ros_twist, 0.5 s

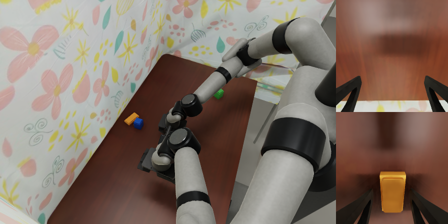R 372 -44 15, 1 1 -100, 100 8 1, 52. L 302 189 170, -1 1 -100, -100 -2 1, 89. Camera 155 460 930, 25 -53 -81, -91 -43 0

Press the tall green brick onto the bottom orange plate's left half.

right_twist: {linear: {x: -0.047, y: -0.129, z: 0.075}, angular: {x: -0.02, y: 0.02, z: -0.22}}
right_gripper: {position: 0.052}
left_twist: {linear: {x: 0.000, y: 0.000, z: 0.000}, angular: {x: 0.00, y: 0.00, z: 0.00}}
left_gripper: {position: 0.089}
